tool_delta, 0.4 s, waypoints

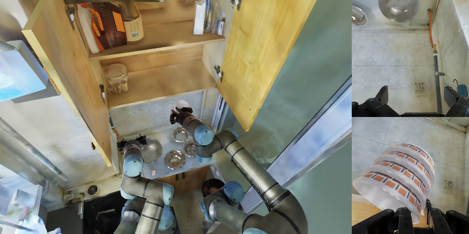R -3 747 678, -41 39 82, -84 18 -51, 23. L -241 831 555, -25 54 80, -95 0 -30, 88. Camera 1470, 0 76 65, 100 0 0

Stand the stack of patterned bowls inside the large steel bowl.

R674548506495507499478 L500500500
